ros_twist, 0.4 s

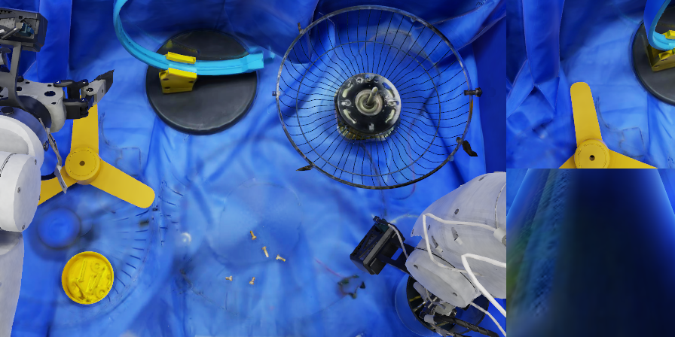R 261 -260 57, -13 -16 -98, 76 -64 0, 6. L 553 237 207, 79 -12 -61, -16 -99 -1, 120. Camera 186 4 1022, 27 -1 -96, -3 -100 0

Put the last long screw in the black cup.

right_twist: {linear: {x: -0.001, y: -0.001, z: -0.029}, angular: {x: 0.00, y: 0.00, z: 0.00}}
right_gripper: {position: 0.000}
left_twist: {linear: {x: 0.000, y: 0.000, z: 0.000}, angular: {x: 0.00, y: 0.00, z: 0.00}}
left_gripper: {position: 0.120}
